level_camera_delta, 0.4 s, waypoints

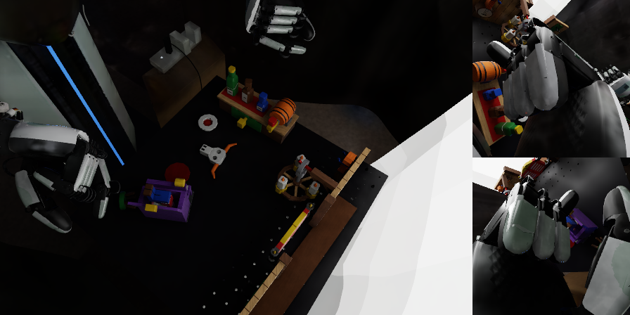R -226 459 150, 23 87 -43, -93 6 -37, 31, tips 38 100 70, 40 44 75, 24 75 5, 40 72 -8, 55 71 -20. L 134 452 505, 64 68 -36, -41 -10 -91, 29, tips 17 -100 81, 18 -44 82, 14 -73 18, 31 -74 7, 48 -74 -3. Camera 665, 0 88 48, 100 0 0

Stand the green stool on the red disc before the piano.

R486537537479451518510t500502500i500498500 L500500500500500500506t500500500m500500500
